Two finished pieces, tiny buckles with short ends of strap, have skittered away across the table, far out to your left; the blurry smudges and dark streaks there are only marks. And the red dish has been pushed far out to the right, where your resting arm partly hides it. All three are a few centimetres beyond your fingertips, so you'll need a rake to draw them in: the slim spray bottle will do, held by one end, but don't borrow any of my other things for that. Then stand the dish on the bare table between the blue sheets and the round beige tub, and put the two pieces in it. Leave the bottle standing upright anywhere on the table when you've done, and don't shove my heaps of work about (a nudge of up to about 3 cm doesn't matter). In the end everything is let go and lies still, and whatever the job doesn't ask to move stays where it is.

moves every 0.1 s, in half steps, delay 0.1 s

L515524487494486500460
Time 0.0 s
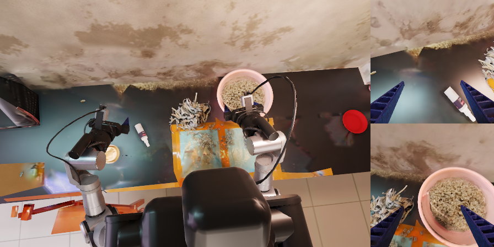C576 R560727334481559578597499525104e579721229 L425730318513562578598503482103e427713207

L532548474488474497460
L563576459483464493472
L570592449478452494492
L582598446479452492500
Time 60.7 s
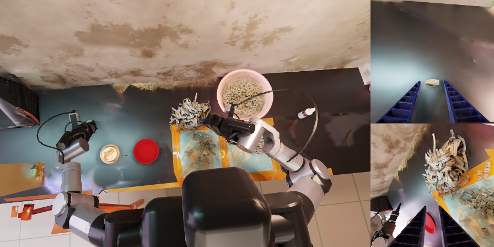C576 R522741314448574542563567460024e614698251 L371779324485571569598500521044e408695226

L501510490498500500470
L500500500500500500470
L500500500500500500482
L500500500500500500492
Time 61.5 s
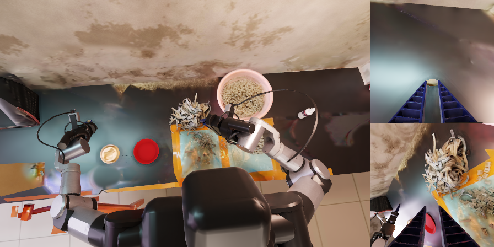C576 R522741314448574542563567460024e614698251 L372774324484571569598500522022e405693221

L567420469
L589434461494498500490
L606456454490494497490
L616468451490494495490
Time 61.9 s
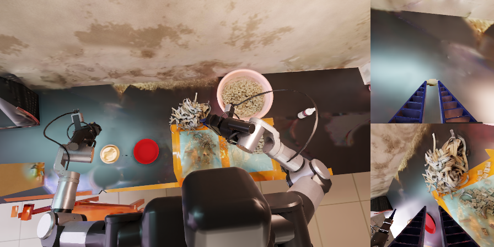C576 R522741314448574542563567460024e614698251 L389762316483575564597500526022e403691209

L612472450492492497490
L614482449492494497490e530538472
L616490449492496497490
L612500448494498498490
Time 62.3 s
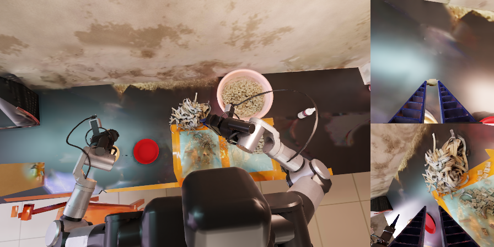C576 R522741314448574542563567460024e614698251 L411758305480579558595501531022e408697203

L616508449
L615518445496500498490
L617522445
L604540452496502496490
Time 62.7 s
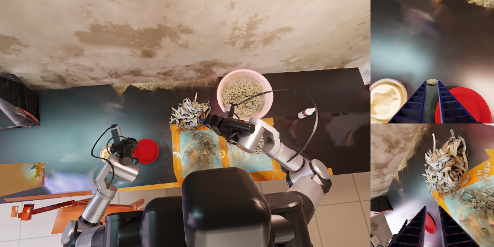C576 R522741314448574542563567460024e614698251 L434760295480580557595501532022e417705199

L594558455
L561564467e556530470
L540562475e544522475
L515548485
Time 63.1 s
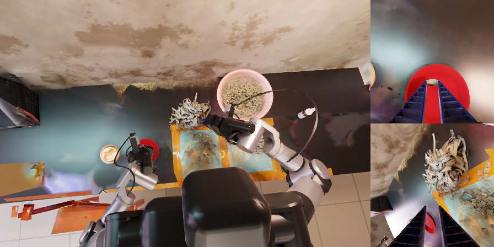C576 R522741314448574542563567460024e614698251 L448772289482580557595500530022e426712195

L511536489
L507522492
L505516492
L502508496
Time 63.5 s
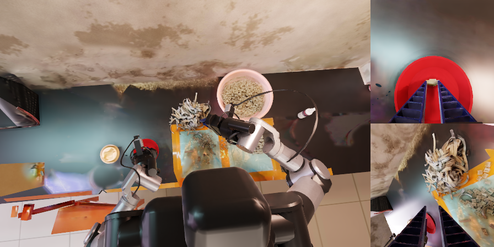C576 R522741314448574542563567460024e614698251 L450777288482581556595500530022e429713194

L500504496
hold
hold
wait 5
L500500500500500500514
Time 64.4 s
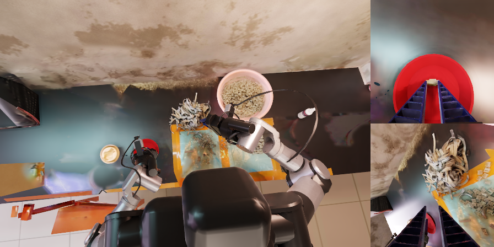C576 R522741314448574542563567460024e614698251 L450777287482581556595500531022e430713194

L500498500500500500512
L500496500500500500508
L500496500
L494466500
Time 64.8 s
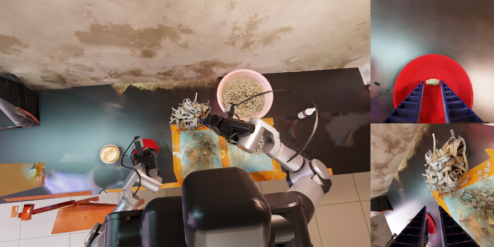C576 R522741314448574542563567460024e614698251 L450777287482581556595500531032e429712194

L488436497
L450422500502494500511
L416422496502486502511
L382446495504480504506
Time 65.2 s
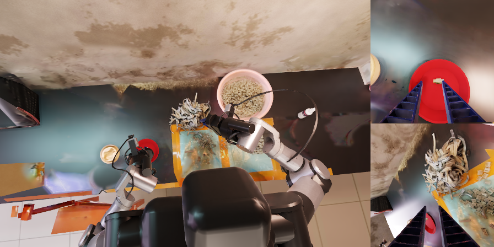C576 R522741314448574542563567460024e614698251 L441764286479581554594500535042e423708192

L370472494504478502500
L358484489502474502500
L360484489502474502500e480470472
L361486487502476504500e488476477
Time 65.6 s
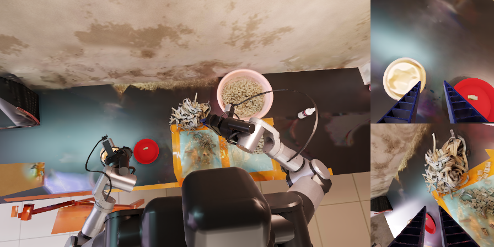C576 R522741314448574542563567460024e614698251 L414759284470580552587500550043e416701187

L359490483502474502500
L359494477502474502500
L362496473502474504500
L364500466504476506500
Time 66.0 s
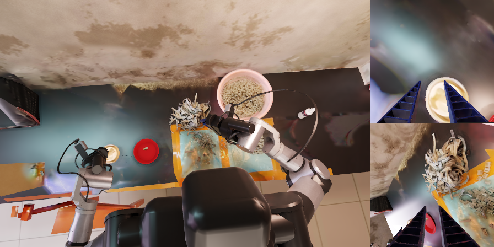C576 R522741314448574542563567460024e614698251 L387758280460579547576500565043e413696183

L367504462505478508500
L367512452505480508500
L369514450505480508500e509502489
L372518442505478508500e510510495
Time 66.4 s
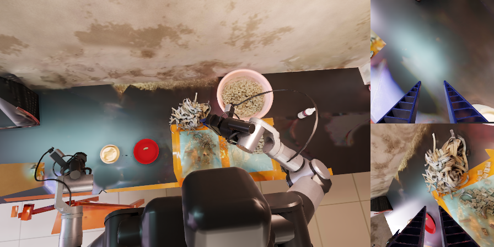C576 R522741314448574542563567460024e614698251 L360760272449574544566501575043e413693181

L378520445507478509500
L376520444507480509500
L376522444507480509500
L387536451504484506500
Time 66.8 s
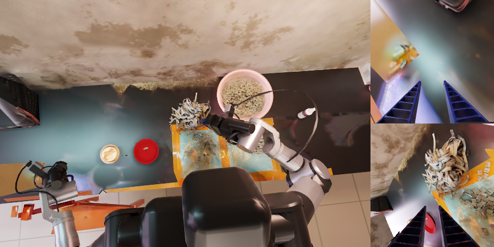C576 R522741314448574542563567460024e614698251 L335764260439568540555500583043e413694183

L401550462502488504500
L430550477502494502500
L453544484
L470530494
